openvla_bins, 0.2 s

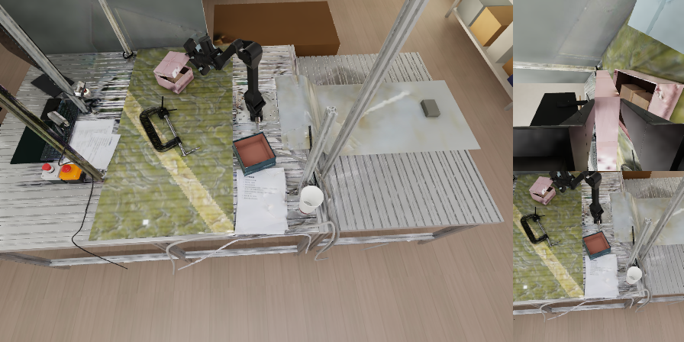R -359 -601 1331, -81 -30 50, 33 47 82, 26. Camera 1084, 0 -45 -89

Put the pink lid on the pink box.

125 128 132 132 123 129 57
